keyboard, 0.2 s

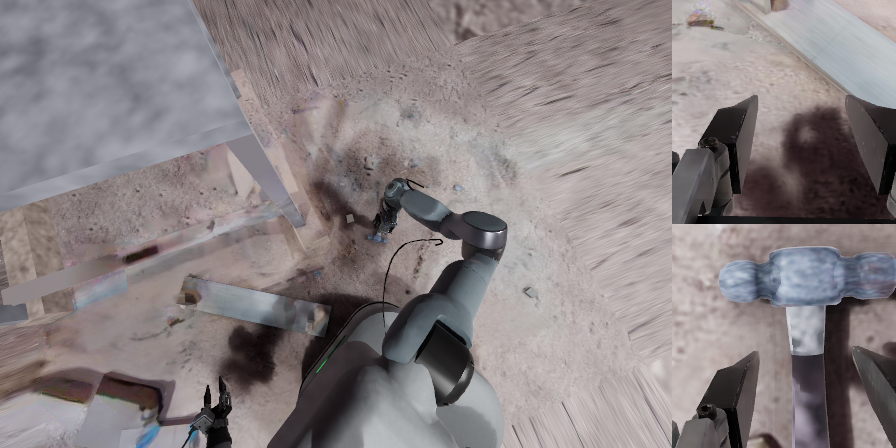R 203 1133 240, -6 97 -24, -97 0 25, 51. L -429 938 -344, -45 59 66, 82 -2 58, 47. Camera 1170, -1 97 23, 100 1 0

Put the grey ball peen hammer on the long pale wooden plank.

R> a1 f14 s1 x4 L> x1
